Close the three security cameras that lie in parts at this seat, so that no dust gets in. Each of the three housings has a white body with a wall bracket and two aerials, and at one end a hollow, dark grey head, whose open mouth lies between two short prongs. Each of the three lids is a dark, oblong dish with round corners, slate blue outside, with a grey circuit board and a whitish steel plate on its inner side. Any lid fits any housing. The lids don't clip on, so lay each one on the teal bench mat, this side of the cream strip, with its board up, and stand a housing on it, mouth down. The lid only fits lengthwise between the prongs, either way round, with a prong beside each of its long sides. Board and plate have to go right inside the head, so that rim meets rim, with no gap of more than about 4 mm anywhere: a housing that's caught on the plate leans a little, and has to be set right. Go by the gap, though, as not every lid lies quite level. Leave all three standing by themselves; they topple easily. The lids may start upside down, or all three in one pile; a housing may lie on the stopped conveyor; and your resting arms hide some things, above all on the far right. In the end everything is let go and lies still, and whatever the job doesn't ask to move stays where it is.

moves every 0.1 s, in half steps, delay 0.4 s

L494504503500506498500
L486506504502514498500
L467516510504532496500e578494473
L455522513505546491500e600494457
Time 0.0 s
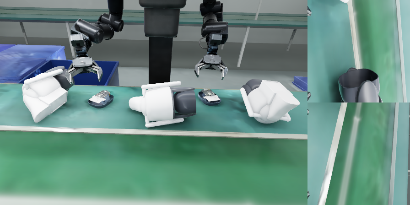C532 R431595432523558422403504474107e442553555 L566597454485561422402501520107e586533575

L444528518507560489500
L436530519507566489500
L437530517505566487500
L437530517505566487500
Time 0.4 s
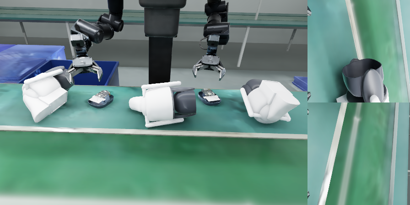C532 R431595432523558422403504474107e442553555 L562599456474563427407503535107e595533572

L437530517507566487500
L437530515507566487500
L435528513505568487500
L437528513503566490500
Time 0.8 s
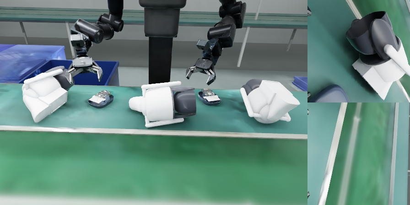C532 R431595432523558422403504474107e442553555 L549605460449569448433507574107e612533557

L439528513503566490500
L439528513505566487500
L443524508505560489500
L444522504503554492500
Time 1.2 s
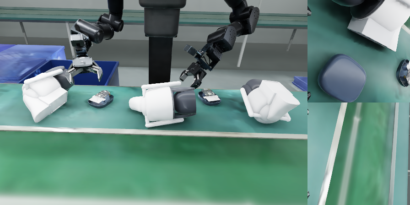C532 R431595432523558422403504474107e442553555 L535612466438576481477506597107e620538536

L464516500501536494500
L478508498500520498500
L492504499500510498500
hold
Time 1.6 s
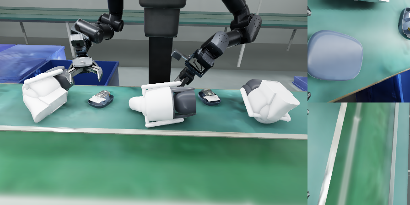C532 R431595432523558422403504474107e442553555 L524618470443581512523501597107e616545518

hold
hold
hold
L498506502
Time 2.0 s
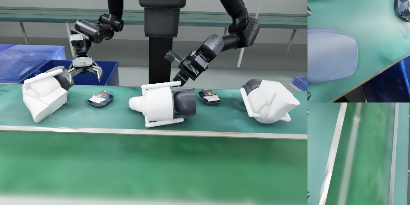C532 R431595432523558422403504474107e442553555 L520619470446582520536500593107e612548511

L494510505
L489520507500498498500
L483528510
L481530514
L481530512
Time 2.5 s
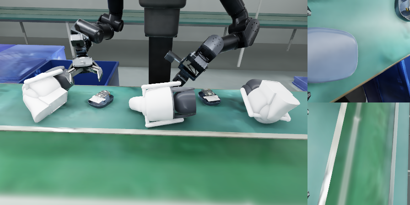C532 R431595432523558422403504474107e442553555 L519620470447582521536500593107e611548511

L485524510
L487520507
L490514503
L494508501
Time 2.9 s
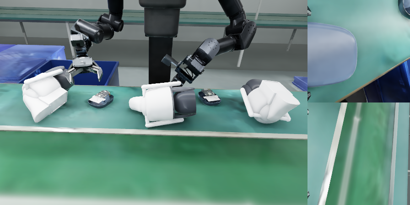C532 R431595432523558422403504474107e442553555 L516626472447583520536500593107e608550511

L498502498498500500476
L498500500498500500476
L498500500498500500481
L498500500500500500483
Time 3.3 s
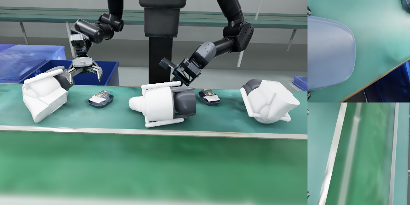C532 R431595432523558422403504474107e442553555 L514629474447583520536500593107e605552511

L500500502500500500483
L498500502500500500483
hold
hold
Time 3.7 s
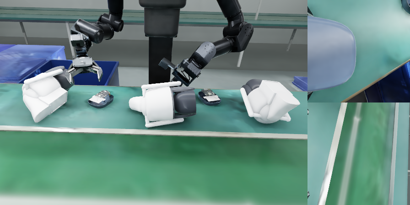C532 R431595432523558422403504474107e442553555 L514629473448583520536500593100e605552511

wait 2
R506494503497496494500 L500494500
R513486505497494488500 L500488500
R524470516493486475500e466484518 L500470498
R539454522488478461500e454478523 L500454498500500502490
R538448532487472457500 L489428491503496510490
R548442533487468451500 L481412488508492515490
R547438529484468447500e470490501 L464402480513484525490
R547436527482470448500e466490498 L451398475520480534490
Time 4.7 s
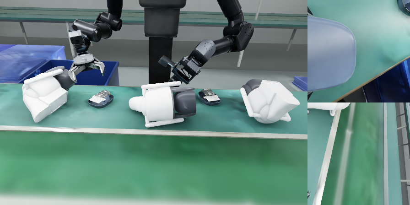C532 R437589433539548422408518465107e439551556 L513625474447583520536500593100e606552512

R550442531484468449500 L440400468525476542490
R556440530486468447500 L434406463525472546490
R555436524484468445500 L432408463527470545490
R557434524482468446500e489510473 L432410465529470545490
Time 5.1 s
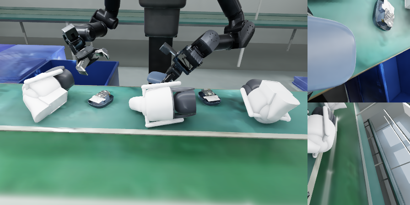C532 R448574440570518431431543442107e434549558 L507607472434572522528496596100e606551514

R553440522484470449500e487508473 L432410463531470547490
R549450523487472457500 L434412465533472547490
R534464512491482471500 L434412463533472545490
R521478506494490483500 L434410465535472544490
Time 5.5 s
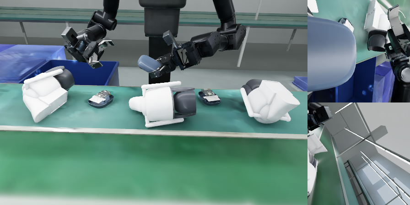C532 R460560447584478450468555423107e433550554 L492587466411542519513484598100e597556519

R508490503497494492500e481496494 L440420470531476541490e441508516
R504498500e474492497 L449432473528480535490e458504507
R502504502 L468458483518488520490
L479470490509494513490
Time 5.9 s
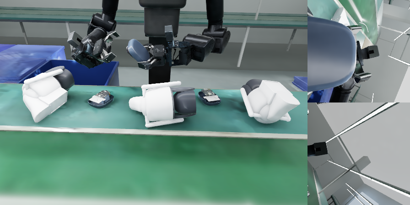C532 R468551451582453467496553415107e432552550 L478568459400507505502462593100e581561525

L491488495505496508490e507500493
L500496496e515500490
L502504502
hold
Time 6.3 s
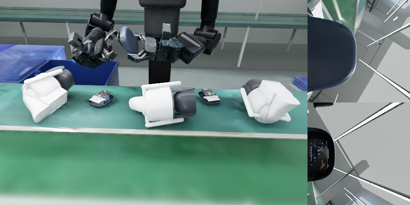C532 R469550451581450469499552415107e430552549 L469556454401486492501447585100e572562528

hold
hold
hold
R504498498
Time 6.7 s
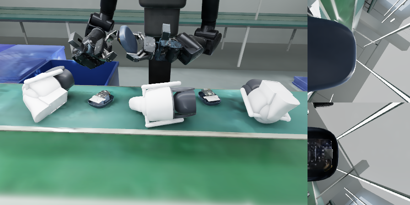C532 R469550451581450469499552415107e430552549 L468555454402484490501446584100e572562527

R510494495500502498500
R521486492
R529480489500500496500e497502494
R531478489e493500491
R529480489
R525482491
R521484492
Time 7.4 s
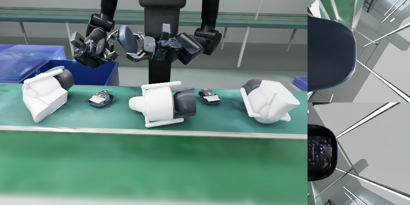C532 R471549449580450467499553415107e431552549 L468555454402484490501446584100e572562527

R515488494
R510490497e485496496
R504496498498500498476e484496498
R502500502498500500476
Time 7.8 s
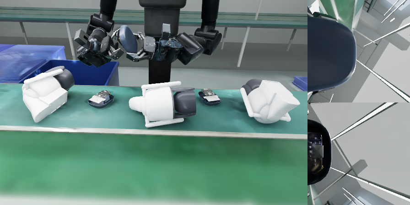C532 R477546447580449468499553415107e430552548 L468555454402484490501446584100e572562527

R502500500500500500482
R500498500500500500483
R500500500500500500483
R500500500500500500483
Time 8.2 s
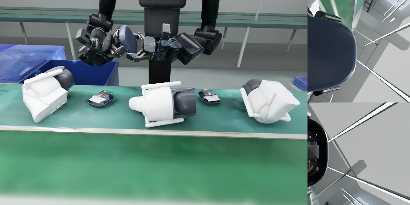C532 R478544447579448468500552415101e429552547 L468555454402484490501446584100e572562527

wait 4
L500500500500500500514
L500500500500500500507
L500500500500500500506
hold
hold
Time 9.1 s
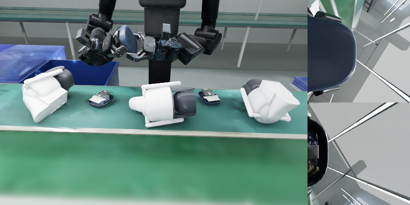C532 R478544447579448468500552415100e429552547 L468555454402484491501446584100e572562527

hold
hold
L504502500
L508502501
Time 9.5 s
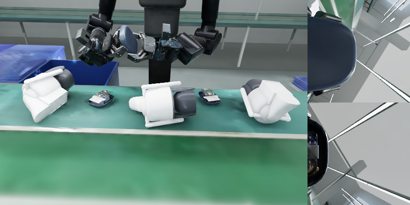C532 R478544447579448468500552415100e429552547 L468555454402484491501446584106e573561527

L526504503e547496487
L543508503e565494487
R502500500 L564522499501498494500
R502502502498498502490e485496496 L578522494503492492500
R507516507493492511490e474494487 L592534480510478485500
R511530511490486519490 L601542467518468480500
R520546516483478532490 L607546464523460473500e551470559
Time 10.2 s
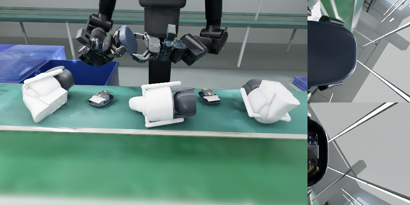C532 R478544447579448468500552415100e428552547 L475555454402484490501446584106e581560527

R524558521476470541490 L609550464527454469500e541468562
R525560523473468545490 L606554478527456467500
R525560523469466546490 L607556486526458465500
R525560523469464544490 L606564496526458465500
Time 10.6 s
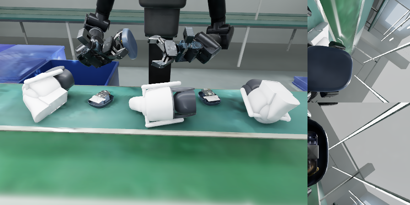C532 R480549449587456477501547412100e424551544 L493562448404497472479440577106e591557535

R524560521469466544490 L603570505526460465500
R524558521464466542490 L598576517526462465500
R522556522464464540490 L597576524526462465500
R522556522466464540490 L596578534526464465500
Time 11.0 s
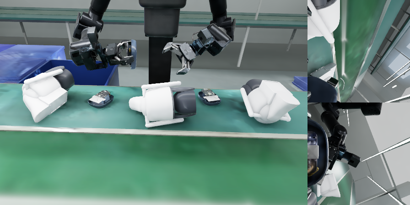C532 R486563455599485506510530405100e417550535 L516574443421528445442437552106e596551547

R522554520464464540490 L595576540526466465500e494478537
R524550521462462538490 L592574548526470465500e499478532
R524550521464462538490 L588572555526472465500
R522550522464462538490e491488451 L587572561524472463500
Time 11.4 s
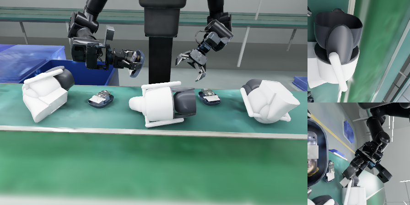C532 R490576461593521530528512405100e413549525 L536589445450557434416450520106e594546557

R522550520462462536490e495490450 L584572565524474465500
R520552518462462538490 L569566565523478469500e506486515
R524550519464464538490 L559558558519482474500e515488506
R526560521465464534490 L537542542512490485500
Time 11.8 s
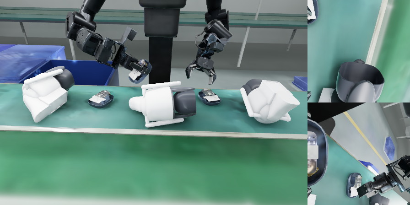C532 R495589466571556542551500414100e412548516 L556604455484577438404474492106e592543563

R526570521467466532490 L521526526507494491500
R520588518475472525490e529512473 L509512513504496496500
R518598516480478520490e532512476 L501506506e523496491
R505590508488486515490 L500504504e531496489
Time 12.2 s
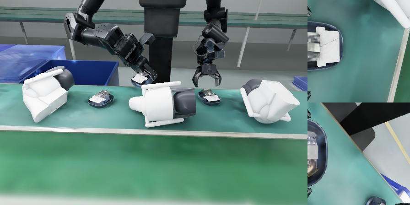C532 R498602469539584537572497431100e414548508 L571616466510586449403496475106e591540567

R509574507495492507490 L500504504
R502552498
R502532500
R502516498
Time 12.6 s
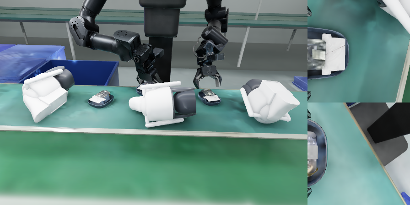C532 R501620473517595526584500446100e420551504 L572618468514586451404499472106e592540567

R500508498 Le519498492
R500506498 Le519498492
R500506498
R500506498
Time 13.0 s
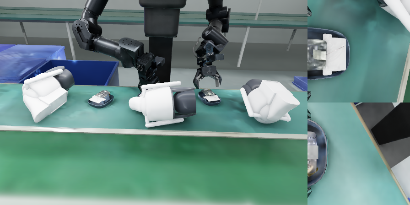C532 R501629473515596525585501448100e423552503 L572619468514586452404500472106e594539566

R500504498
R500504498
R500504498
R500504498
